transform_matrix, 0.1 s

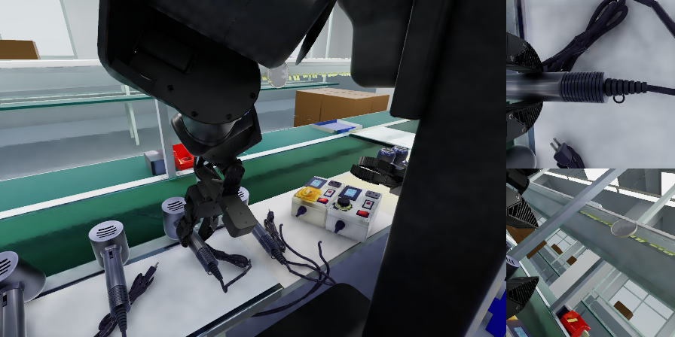R 61 -73 184, 76 59 26, 58 -45 -68, 57. L 160 388 65, 34 22 -92, -10 98 20, 34. Camera -324 531 459, 77 -50 -40, -55 -84 0
right matrix: 0.283 0.584 0.761 0.061 -0.669 -0.448 0.593 -0.073 0.687 -0.677 0.264 0.184; gripper: 0.057
left matrix: -0.937 -0.098 0.336 0.160 -0.024 0.976 0.217 0.388 -0.349 0.195 -0.917 0.065; gripper: 0.034

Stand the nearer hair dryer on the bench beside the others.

right gripper: 0.058
left matrix: -0.936 -0.101 0.337 0.160 -0.028 0.976 0.215 0.387 -0.351 0.191 -0.917 0.061; gripper: 0.000
